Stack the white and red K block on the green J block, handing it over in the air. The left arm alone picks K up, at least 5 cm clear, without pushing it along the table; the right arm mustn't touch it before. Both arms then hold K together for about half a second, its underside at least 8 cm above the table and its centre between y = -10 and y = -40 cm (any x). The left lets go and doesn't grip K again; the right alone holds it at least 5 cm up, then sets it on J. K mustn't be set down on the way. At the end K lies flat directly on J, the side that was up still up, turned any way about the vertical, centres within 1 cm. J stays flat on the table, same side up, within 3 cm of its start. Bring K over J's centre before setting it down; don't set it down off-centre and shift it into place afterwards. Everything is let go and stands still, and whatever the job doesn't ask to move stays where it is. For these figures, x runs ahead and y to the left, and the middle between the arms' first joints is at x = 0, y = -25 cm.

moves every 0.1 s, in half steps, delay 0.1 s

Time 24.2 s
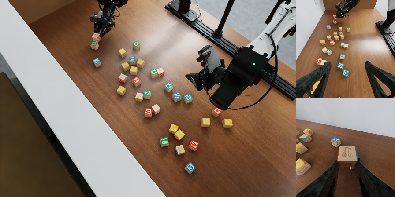C562 R430682434465538414408503539030 L540647358446557562575498567080

R468506497498504502490
R472504499
R478504498
R482500498499502506490
R482500498499500506490
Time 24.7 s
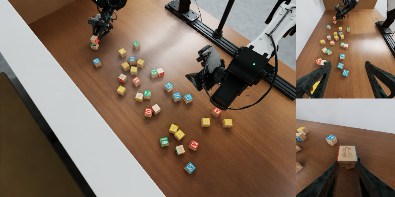C562 R427686434463538415409504541030 L540647358446557562575498567080

R484504497
R486502497
R484498497499500506490
R486500497
R488502497
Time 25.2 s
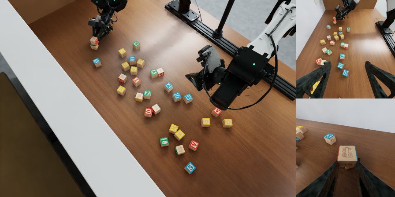C562 R427688434463537415409503541030 L540647358446557562575498567080

R490504497
R490506497
R490504497
R492504499
R492504497
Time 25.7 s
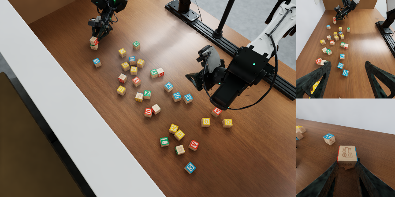C562 R426688434463536415409502541030 L540647358446557562575498567080

R492504497
R494504499
R498504498
R500504500
hold
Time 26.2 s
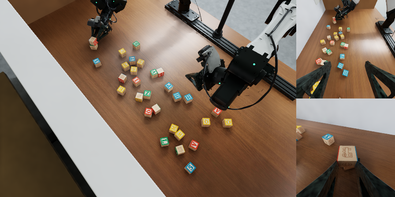C562 R425688434462536415409501541030 L540647358446557562575498567080

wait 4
R500504500502500500540
R500502500502500500540
R498496498500500502523
R496482496499498506500
R496480496499498506500
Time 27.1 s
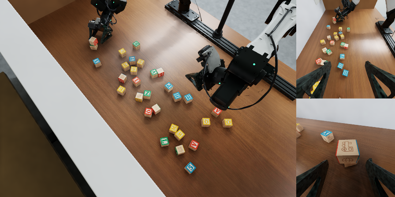C562 R426691434463538416409504542069 L540647358446557562575498567080

R496482496499498506500
R498482496499498506500
R503474510499498506500
R510468523
R522450546498498504505
R534432565498498504505
R538418569499496506505
